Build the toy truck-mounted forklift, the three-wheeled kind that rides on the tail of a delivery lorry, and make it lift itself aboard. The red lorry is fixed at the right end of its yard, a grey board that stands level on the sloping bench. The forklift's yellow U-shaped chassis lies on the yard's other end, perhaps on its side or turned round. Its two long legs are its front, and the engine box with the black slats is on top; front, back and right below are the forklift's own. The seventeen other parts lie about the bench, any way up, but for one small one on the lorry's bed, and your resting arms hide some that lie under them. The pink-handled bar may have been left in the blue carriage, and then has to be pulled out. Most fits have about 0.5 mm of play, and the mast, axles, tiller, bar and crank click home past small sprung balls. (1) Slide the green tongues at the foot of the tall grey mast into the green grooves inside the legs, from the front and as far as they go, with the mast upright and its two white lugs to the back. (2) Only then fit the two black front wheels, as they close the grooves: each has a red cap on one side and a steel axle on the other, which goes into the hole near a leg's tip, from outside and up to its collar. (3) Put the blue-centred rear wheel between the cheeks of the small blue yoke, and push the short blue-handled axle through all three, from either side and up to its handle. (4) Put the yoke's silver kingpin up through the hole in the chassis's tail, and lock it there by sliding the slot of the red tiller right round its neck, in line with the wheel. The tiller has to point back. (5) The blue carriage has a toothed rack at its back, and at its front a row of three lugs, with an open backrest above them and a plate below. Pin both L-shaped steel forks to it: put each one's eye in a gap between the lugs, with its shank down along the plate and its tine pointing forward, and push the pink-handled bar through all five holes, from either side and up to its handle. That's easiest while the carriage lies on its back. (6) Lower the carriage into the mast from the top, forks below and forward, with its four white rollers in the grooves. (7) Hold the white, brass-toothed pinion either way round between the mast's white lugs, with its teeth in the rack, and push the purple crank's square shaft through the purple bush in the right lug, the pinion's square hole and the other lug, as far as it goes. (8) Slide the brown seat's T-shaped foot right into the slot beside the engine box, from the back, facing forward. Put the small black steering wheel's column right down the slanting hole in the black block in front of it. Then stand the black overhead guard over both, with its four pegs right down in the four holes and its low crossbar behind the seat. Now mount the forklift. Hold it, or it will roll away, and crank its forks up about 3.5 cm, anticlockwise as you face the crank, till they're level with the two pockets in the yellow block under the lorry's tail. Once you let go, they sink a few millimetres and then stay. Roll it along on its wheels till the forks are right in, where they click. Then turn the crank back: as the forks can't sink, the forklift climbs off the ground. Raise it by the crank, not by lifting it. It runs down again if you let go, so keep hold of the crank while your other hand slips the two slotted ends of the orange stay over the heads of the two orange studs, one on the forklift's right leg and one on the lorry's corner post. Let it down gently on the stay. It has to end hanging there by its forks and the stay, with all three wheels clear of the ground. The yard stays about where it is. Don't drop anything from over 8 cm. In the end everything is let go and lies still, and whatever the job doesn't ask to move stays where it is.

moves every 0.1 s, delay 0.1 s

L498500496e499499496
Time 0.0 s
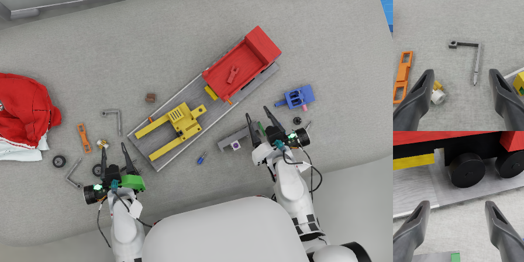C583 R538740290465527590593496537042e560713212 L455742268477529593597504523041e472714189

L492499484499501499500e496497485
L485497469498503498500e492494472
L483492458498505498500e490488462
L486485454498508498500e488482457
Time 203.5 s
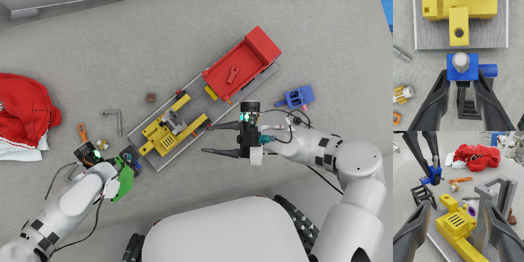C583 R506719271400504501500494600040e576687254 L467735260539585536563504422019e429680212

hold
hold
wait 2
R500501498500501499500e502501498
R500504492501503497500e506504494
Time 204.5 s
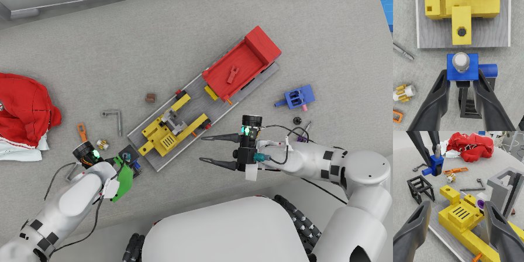C583 R506721266402512513511488599040e581690249 L466734260539585536563504423019e429680212

R510495492503514493500e516503481
R510494495501512495500e513501484
R507497497500507496500e508501490
R504500499500503498500e503500496
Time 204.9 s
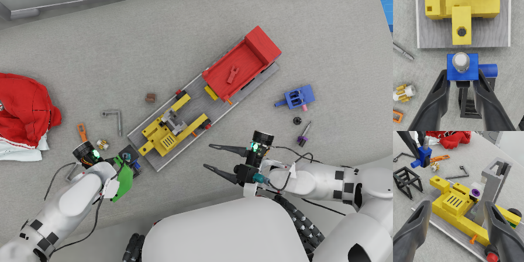C583 R509719263407519531528483594040e587692242 L466734260539585536563504423019e429680212

R502501500
hold
hold
hold
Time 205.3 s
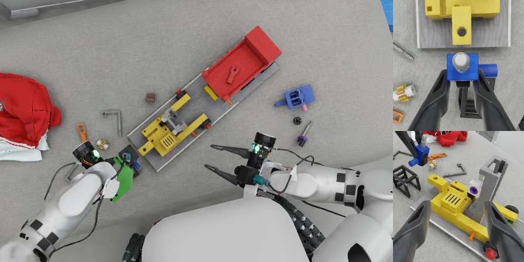C583 R510718263408520533529482594040e587692242 L466734260539585536563504423019e429680212

hold
R499503501e498502500
R494507504500503499500e493508499
R486512508501507498500e485516497
R481516511500510497500e478523495
R478519512498513497500e473526492
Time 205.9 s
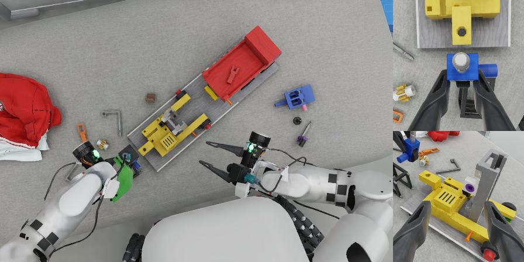C583 R506722265411522539536480591040e583697241 L466734260539585536563504423019e429680212

R476521511496517497500e468527488
R476522509493519496500e464526484
R478523506490519496500e463522481
R481523502488519496500e463518480
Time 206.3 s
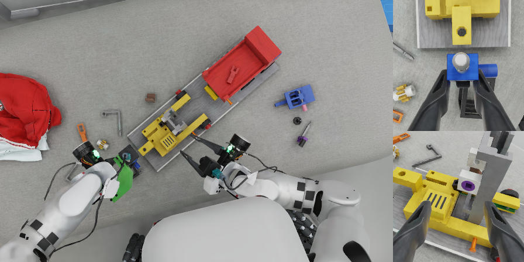C583 R496733271428533561559485579040e568708235 L466734260539585536563504423019e429680212

R483522497487517496500e466513480
R486518494487514497500e471508482
R491514494489511498500e478505486
R495509495493507499500e487502492
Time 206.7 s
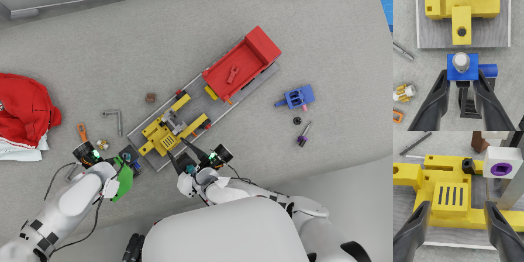C583 R490740269444548568575494566040e556712228 L466734260539585536563504423019e429680212

R498504497497503499500e495501497
hold
hold
hold
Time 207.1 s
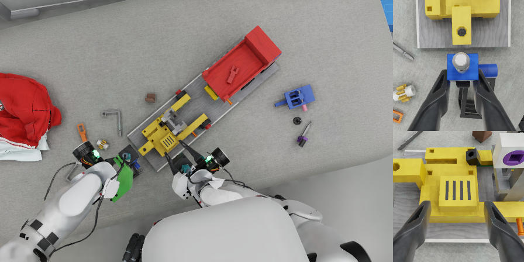C583 R490741269446550568576495564040e554712227 L466734260539585536563504423019e429680212

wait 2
R500504500e499500501
R500509500e498499502
R499509501e498499503
R499504501e499499502
hold
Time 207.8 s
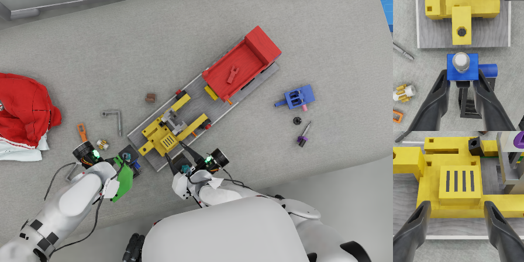C583 R490744269446550568576495564040e553712227 L466734260539585536563504423019e429680212

hold
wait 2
R500500501
R499501502
R499502502
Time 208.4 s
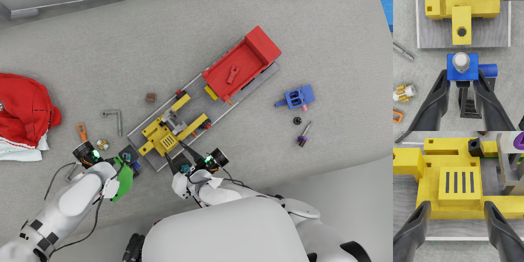C583 R489745269446550568576495564040e553712228 L466734260539585536563504423019e429680212

R499502503
R500502503
R499502502e496501494
R498502502e495501493
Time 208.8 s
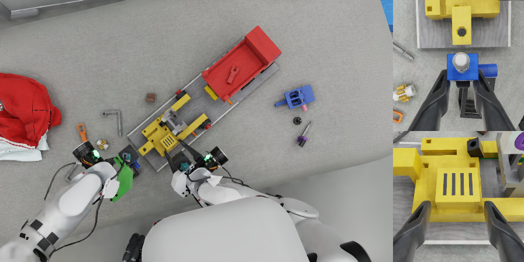C583 R489745270446549568576495565040e552712227 L466734260539585536563504423019e429680212

R499503501
R499502502
R499502502
R498501502
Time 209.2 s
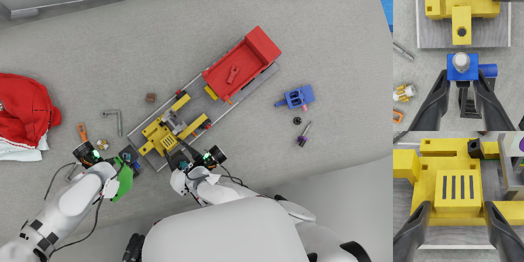C583 R489746271446550568576495564040e551712226 L466734260539585536563504423019e429680212

R498501502
R499501503
R499502503
R498502502
